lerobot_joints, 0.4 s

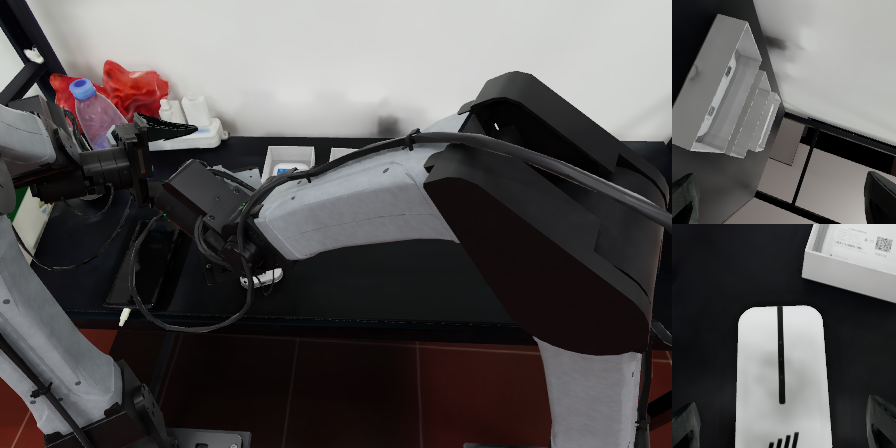R joints 63 113 73 -20 25 36, 272 151 62, 58 22 -78, 34 -94 0, 82. L joints 28 105 58 -19 72 -39, 383 254 127, 56 -78 -28, 35 -8 93, 81. Camera -89 0 563, 63 6 -78, 5 -100 -3
{"right_j1.pos": 63.3, "right_j2.pos": 112.8, "right_j3.pos": 72.8, "right_j4.pos": -19.8, "right_j5.pos": 25.1, "right_j6.pos": 36.2, "right_grip.pos": 84, "left_j1.pos": 28.4, "left_j2.pos": 104.9, "left_j3.pos": 57.6, "left_j4.pos": -18.9, "left_j5.pos": 72.1, "left_j6.pos": -38.8, "left_grip.pos": 83}

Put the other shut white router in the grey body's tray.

{"right_j1.pos": 63.2, "right_j2.pos": 115.7, "right_j3.pos": 73.7, "right_j4.pos": -18.0, "right_j5.pos": 25.8, "right_j6.pos": 36.7, "right_grip.pos": 84, "left_j1.pos": 27.9, "left_j2.pos": 104.7, "left_j3.pos": 56.8, "left_j4.pos": -18.1, "left_j5.pos": 72.4, "left_j6.pos": -39.5, "left_grip.pos": 84}
